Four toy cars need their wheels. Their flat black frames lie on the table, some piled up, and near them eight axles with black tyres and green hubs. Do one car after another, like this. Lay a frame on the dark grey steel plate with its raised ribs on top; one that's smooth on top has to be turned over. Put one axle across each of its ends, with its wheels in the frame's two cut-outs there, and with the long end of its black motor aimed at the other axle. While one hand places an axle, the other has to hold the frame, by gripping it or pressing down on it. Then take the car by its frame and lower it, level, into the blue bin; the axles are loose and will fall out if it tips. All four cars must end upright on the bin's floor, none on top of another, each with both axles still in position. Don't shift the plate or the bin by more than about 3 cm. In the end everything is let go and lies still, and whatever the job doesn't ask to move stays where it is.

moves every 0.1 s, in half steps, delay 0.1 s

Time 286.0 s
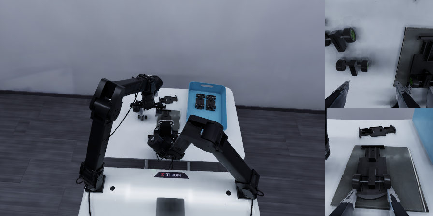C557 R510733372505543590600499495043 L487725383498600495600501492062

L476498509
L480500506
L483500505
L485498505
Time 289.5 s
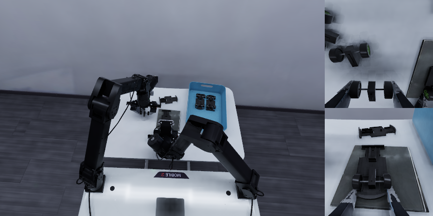C557 R510733372505543590600499495043 L484727387499600497599500489051

L561494502492492500490
L568498506492492500490
L575498505494494501490
L567500503494494501490
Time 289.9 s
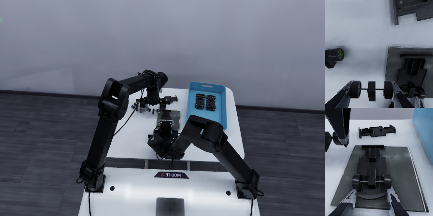C557 R510733372505543590600499495043 L496726390500600494600500492051

L553502501494494501490
L541504500494496501490
L535506501
L529506500496496501490
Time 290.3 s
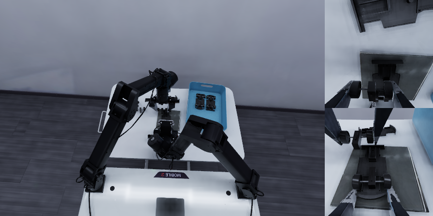C557 R510733372505543590600499495043 L507727391500600491600499494051

L521502498
L513506498
L509508498
L511512498
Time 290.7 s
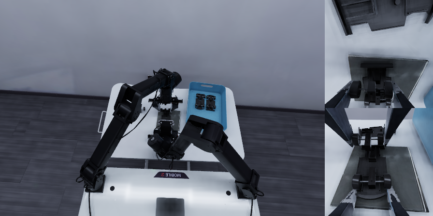C557 R510733372505543590600499495043 L510729391500599490600500495051

L510508500
L506508499
L502508498
L502506498
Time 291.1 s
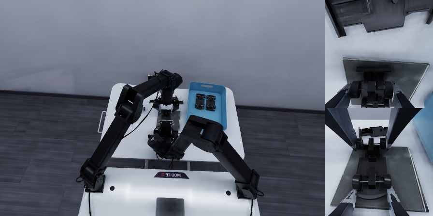C557 R510733372505543590600499495043 L511731391500599490600500495050

L502504500
hold
hold
hold
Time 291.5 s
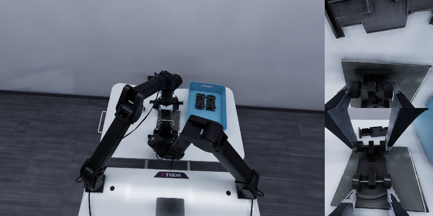C557 R510733372505543590600499495043 L511732391500599489600500495050

hold
hold
hold
hold
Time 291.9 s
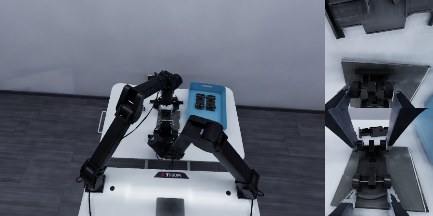C557 R510733372505543590600499495043 L512731391500599490600500496050

L502502498
L502506500500504500490
L502508500
L502510500
L502506502
L502504502
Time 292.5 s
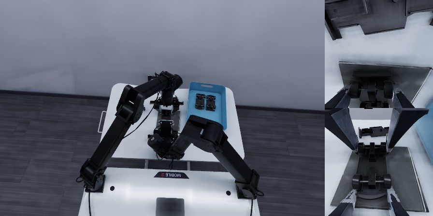C557 R510733372505543590600499495043 L512733391500599489600500495050

hold
hold
hold
hold
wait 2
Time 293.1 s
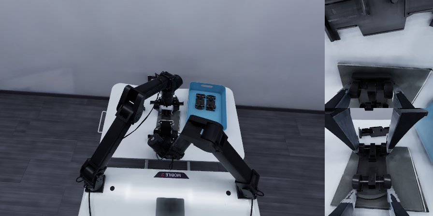C557 R510733372505543590600499495043 L512733391500599489600500495050

L500500500500502500516
L500498500500502500516
L498500500500500500511
hold
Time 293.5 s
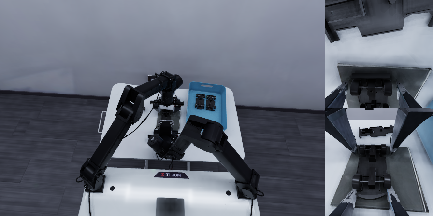C557 R510733372505543590600499495043 L512733391500599490600499494064

L498492500
L500480500
L497466504
L495456503500502500500
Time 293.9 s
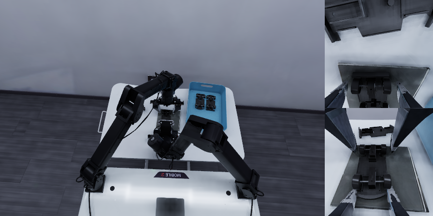C557 R510733372505543590600499495043 L512732392500599490600499494065

L480454508503516496500
L464452515507530495500
L459460522510540492495
L454470527512542492495
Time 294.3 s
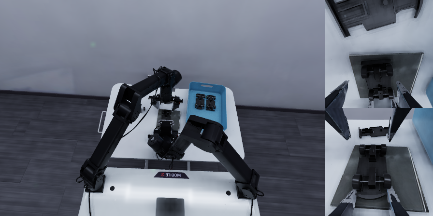C557 R510733372505543590600499495043 L509725392501600491598497481064

R500498498498500500525 L456478526512544492500
R500498498498500500525 L458478524512546492500
R504498499500500500517 L458480524512546490500
R515500499 L461482523512546490500
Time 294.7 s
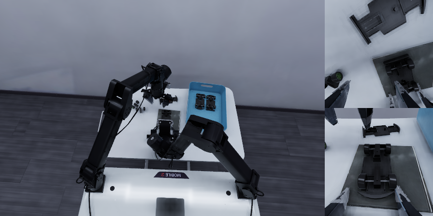C557 R509733372503544590600501497066 L499721397504600496590495457061

R513484497501504496500 L460482525512546490500
R512468492497504495500 L460482525512546490500
R512462502484506499500 L459484522512546490500
R509454516475508501500 L459484522512546490500
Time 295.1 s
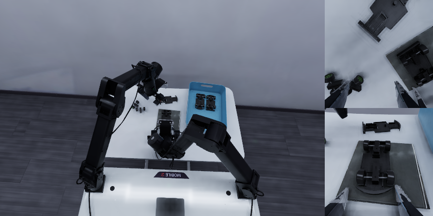C557 R509733370501550586600498499067 L492720401509600500574494433061

R507456528471508502500 L463484521510548490500
R510466533469508500500 L463484521510548490500
R510474531467508500500 L462486519510546490500
R508474532467506500500 L462486519512546490500
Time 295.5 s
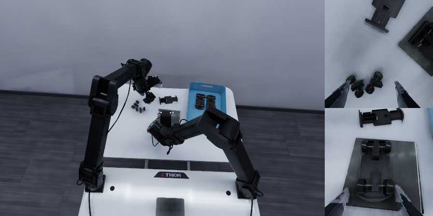C557 R509730374502571570600499498067 L484718405514599502552494415061

R507472534467506500500 L463486519512544490500
R510474533472504498500 L470486518510540490500
R509480524484504497500 L482488511508530491500
R510486522485502495500 L486490507506524493500
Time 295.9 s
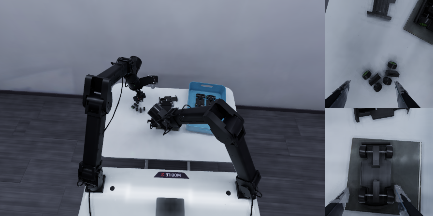C557 R509729378500587550600501497067 L476717408519598503530497405061

R507484528485502495500 L486494507505522495500
R506480532489502496500 L489494506503518495500
R511482529489502496500 L491496504503516495500
R509484526487502495500 L491500502501514494500
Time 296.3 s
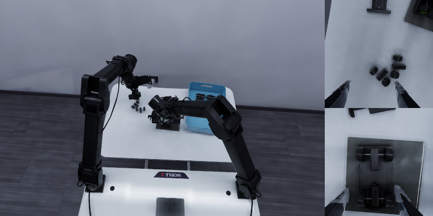C557 R510729380500594535600501497067 L473716410522597504518500402061

R507484524497502495500 L494502501501508496500
R510484522501502494500 L498506500
R505484524501500494500 L502508498499504496500
R505484527503500495500 L502508498
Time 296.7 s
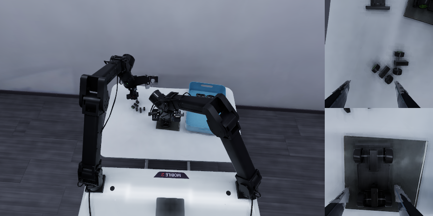C557 R510729380500597524600501497067 L471717411523597504513501401061

R507486524505500495500 L502508498
R508488522507502493500 L504504499
R504488521511502494500 L504502499
R506486522513502495500 L505500497
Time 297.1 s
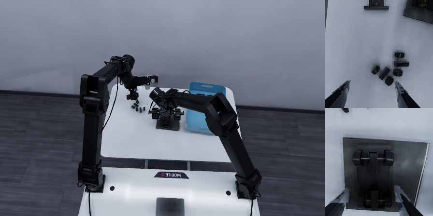C557 R510729381500598520600501497067 L472717411524597503512501401061

R506484522513500495500 L505500497
R506484522513500495500 L504500499
R506484522513502495500 L504500499
R504484521513502495500 L505500497
R506484522513502495500 L504500499
R504484521513502497500
R504484521513502497500
R506484522513502495500 L502500498
R505484524513502495500 L504500499
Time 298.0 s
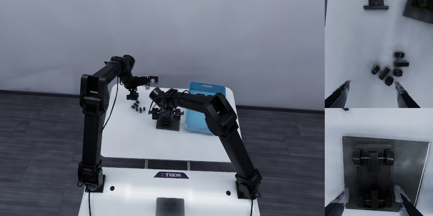C557 R510729381500598519600501497067 L472718410524597503512500401061

R505484524515502495500 L504500499
R505484524515502495500
R505484524515502495500
R505482526515502495500
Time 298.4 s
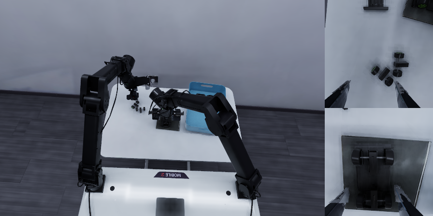C557 R510730381500598519600500497067 L472718410524597503512500401061

R505482524515502495500
R505482524515502495500
R505482526515502495500
R503480525515502495500
R503480525515502495500
R505482526515502495500
R505482524515502495500
R505482524515502495500
R505482524515502495500
R505482526515502495500
R505482526515502495500
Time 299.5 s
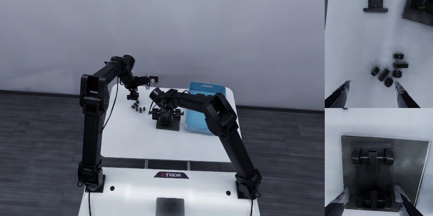C557 R510730381500598519600500497067 L472718410525597503512500401061

R504484521513500497500
R502484519511500496500
R502484519511502496500
R504484519511502496500
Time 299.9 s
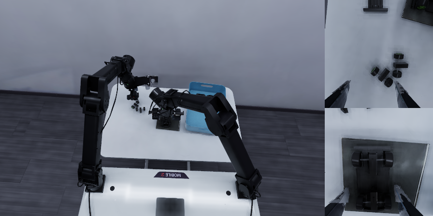C557 R510729382501598520600500497067 L472718410525597503512500401061

R505486517511502496500
R505486517511502496500
R507500518511502496495
R506514520511502496495
R506522522511502494500
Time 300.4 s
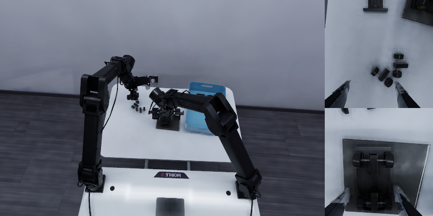C557 R510730382500598521600500497064 L472718410525597503512500401061

R506528522511502494500
R508520520511502494500
R506510520511502496500
R505510517509500498500
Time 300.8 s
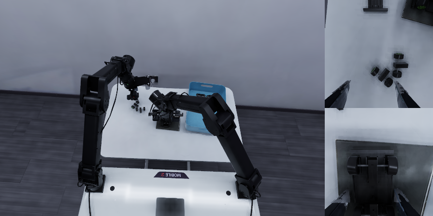C557 R510734382501598522600500497062 L472718410525597503512500401061

R503510515507500497500
R503510515507502497500
R505510513507502497500
R506510511507502497474
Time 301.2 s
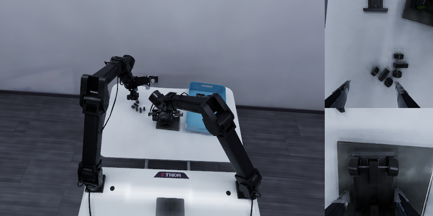C557 R510734383501597523600499497062 L472718410525597503512500401061

R506510511507500497474
R504504509504500499485
R504494509504500499487
R504478511504500499487
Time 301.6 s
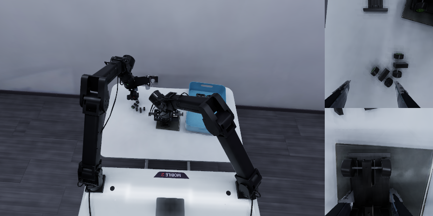C557 R510734383502597524600499497049 L472718410525597503512500401061

R504464511504502499487
R507438516
R506414522509502498490
R507406526511500498490
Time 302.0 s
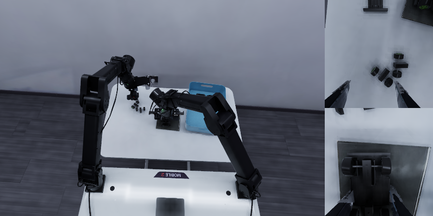C557 R511730383501598521600499497049 L472718410525597503512500401061

R531418520509502496490 L508500500
R554430515507504495490 L518500502
R562434515509504496490 L522500504
R573450515509504496490 L542504506
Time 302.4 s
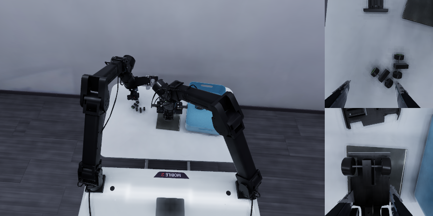C557 R515717384501598521600500495049 L473718411525597503512500401061

R579466512509504496490 L558508506
R580474510509504496490 L568512506
R550476516511504496490 L542506506
R550480516511502496490 L535506509
